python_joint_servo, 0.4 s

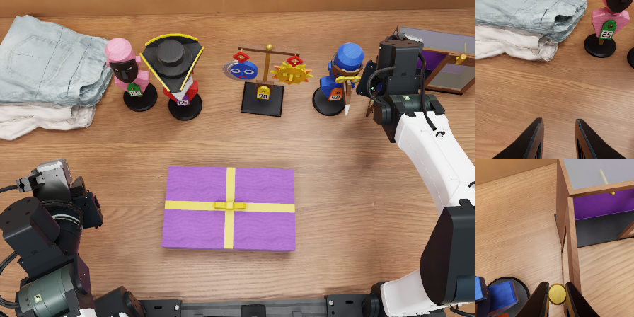R joints 2 97 68 -16 17 17, 464 -284 171, 69 -28 -67, -38 -93 0, 12. L joints 25 34 33 -34 12 8, 234 321 205, 81 15 -57, 19 -98 1, 22. Camera 34 33 899, 33 -1 -94, -2 -100 0
right.servo_j([0.033, 1.700, 1.193, -0.278, 0.295, 0.294])
right.gripper.move(0.012)
left.servo_j([0.442, 0.600, 0.579, -0.601, 0.201, 0.140])
left.gripper.move(0.022)

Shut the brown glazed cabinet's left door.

right.servo_j([-0.149, 1.657, 1.134, -0.228, 0.139, 0.137])
right.gripper.move(0.007)
